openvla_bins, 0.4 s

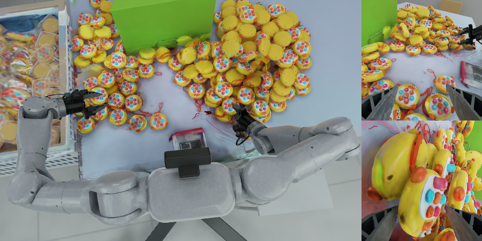R 256 -54 1235, -42 -58 69, -25 -66 -71, 54. L -331 -83 1080, 80 -22 55, 50 76 -41, 60. Camera 1224, -1 -31 -95

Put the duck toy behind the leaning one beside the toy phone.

131 131 123 128 128 128 0 128 128 128 128 128 128 184
